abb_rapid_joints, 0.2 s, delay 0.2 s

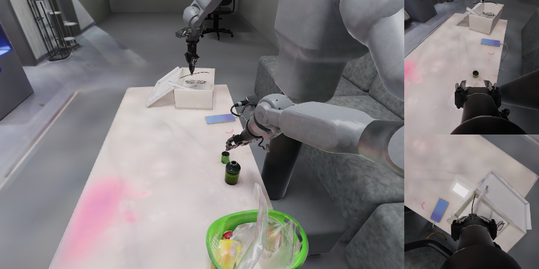R joints 71 25 -153 85 71 -26 -33, 363 -541 198, 4 5 -100, 57 -82 -2, 2. L joints 48 -29 39 -128 -30 40 1, 220 51 142, 20 -50 -84, -93 -36 -1, 67. Camera 396 708 713, -6 -79 -61, -100 7 0
T_ROB_R: MoveAbsJ [71.2,24.6,-152.5,84.6,71.2,-26.0,-32.6], vmax, fine, tool0;
T_ROB_R: g_MoveTo 2.1;
T_ROB_L: MoveAbsJ [48.4,-28.5,38.9,-128.2,-30.5,40.4,0.6], vmax, fine, tool0;
T_ROB_L: g_MoveTo 67.3;

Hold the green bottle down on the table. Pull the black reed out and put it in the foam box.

T_ROB_R: MoveAbsJ [61.5,25.1,-148.8,76.2,70.9,-21.6,-34.5], vmax, fine, tool0;
T_ROB_R: g_MoveTo 0.0;
T_ROB_L: MoveAbsJ [27.0,-32.3,60.2,-125.9,-41.3,41.6,-7.4], vmax, fine, tool0;
T_ROB_L: g_MoveTo 66.6;
